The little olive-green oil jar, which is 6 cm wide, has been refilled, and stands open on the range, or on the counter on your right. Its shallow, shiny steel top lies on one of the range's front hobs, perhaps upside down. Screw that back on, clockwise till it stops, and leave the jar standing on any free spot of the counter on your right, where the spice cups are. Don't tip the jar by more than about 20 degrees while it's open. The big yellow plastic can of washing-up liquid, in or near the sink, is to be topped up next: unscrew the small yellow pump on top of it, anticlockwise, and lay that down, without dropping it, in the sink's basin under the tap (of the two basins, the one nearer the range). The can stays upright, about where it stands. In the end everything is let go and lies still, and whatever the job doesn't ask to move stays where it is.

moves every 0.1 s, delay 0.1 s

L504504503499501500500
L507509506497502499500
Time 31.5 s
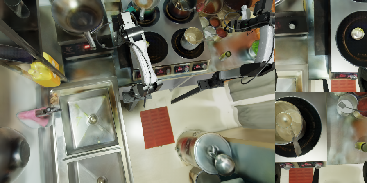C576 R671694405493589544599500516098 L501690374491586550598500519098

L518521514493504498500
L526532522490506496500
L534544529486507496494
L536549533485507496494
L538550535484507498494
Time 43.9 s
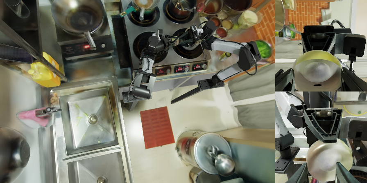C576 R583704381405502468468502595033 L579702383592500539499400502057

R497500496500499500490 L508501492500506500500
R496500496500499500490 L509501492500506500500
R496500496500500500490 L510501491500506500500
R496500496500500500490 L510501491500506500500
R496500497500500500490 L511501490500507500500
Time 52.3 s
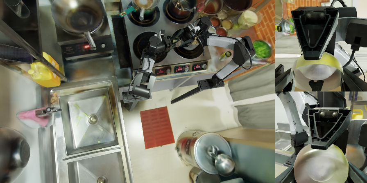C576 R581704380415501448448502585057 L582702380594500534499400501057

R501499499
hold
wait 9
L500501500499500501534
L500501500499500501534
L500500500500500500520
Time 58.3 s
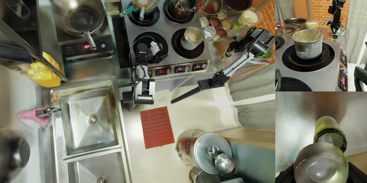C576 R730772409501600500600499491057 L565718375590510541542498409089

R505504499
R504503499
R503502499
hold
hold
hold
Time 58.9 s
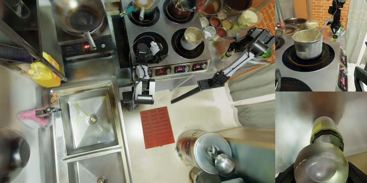C576 R731773409501600499600499490057 L565718375590510541542498409089

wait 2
R502502500
R505504500500501500500
R507509499500502500500
R508514499
R505518500
R503519502
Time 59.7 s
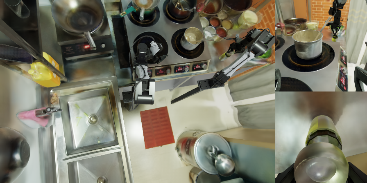C576 R733776408500600498599500489057 L565718375590510541542498409089

R502518502
R500519501
R498519499
R497519497
R497515498
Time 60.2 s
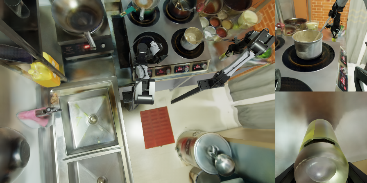C576 R734783409501600498599499489057 L565718375590510541542498409089

R497512498
R497507498
R497506498
R497505498
R497505498
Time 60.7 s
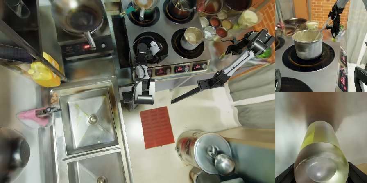C576 R734785409501600499599499489057 L565718375590510541542498409089

R497505498
R497505498
R497504498
R497503498
R497502498
R497502498
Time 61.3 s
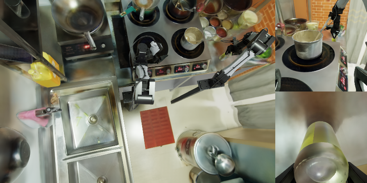C576 R734785409501600499599498489057 L565718375590510541542498409089

R497504498
R497506497
R497506497499517501500
R496505497500535502500
R496505497500551502500
R496506496499560503500
R496506496499564503500
R495506496499566503500
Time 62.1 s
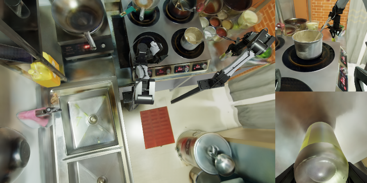C576 R734785409502600500586498448057 L565718375590510541542498409089

R495506496499567503500
R495506495499567504500
R494506495499568504500
R494506495499568504500
R493503495499550504500
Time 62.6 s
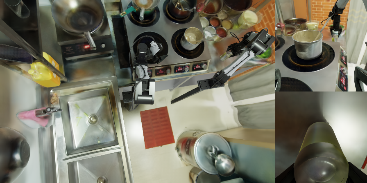C576 R735785410502600500525499403057 L565718375590510541542498409089

R493499496499532504500
R492489496499517504500
R493480497499509503500
R490465495500505503500
R489451494500502502500
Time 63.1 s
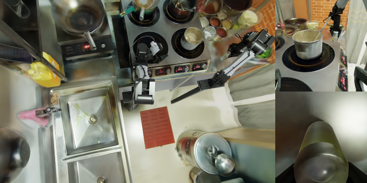C576 R733785409500600499493499400057 L565718375590510541542498409089

R482437489502498500500
R475430484503495498500
R466431476502492498500
R460435473501489499500
R458439471500487500500
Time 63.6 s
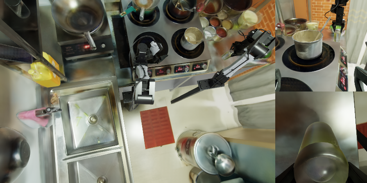C576 R724765401499600500497500400057 L565718375590510541542498409089

R458441470500487500500
R458441469500487500500
R456442468500487500500
R452446468500482500500
R447451469501477499500
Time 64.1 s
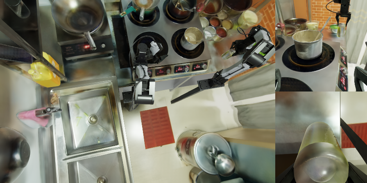C576 R710747393500600501512501401057 L565718375590510541542498409089

R442456471502470499500
R440460473503465498500
R440461474504463498500
R440463474505462498500
R442463474505462499500 L505501500500501499500
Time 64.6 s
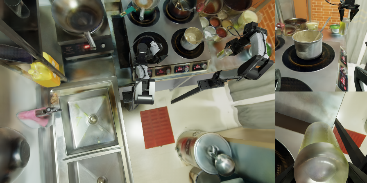C576 R685731384501600506556505417057 L565718375590510541542498409089

R443463474506463499500 L510503500500503499500
R443464477505463500500 L523507501500507498500
R443462482506464500500 L535512501500510497500
R441472490503464499500 L551514503501514496500
R440481495499464499500 L560512505503517495500
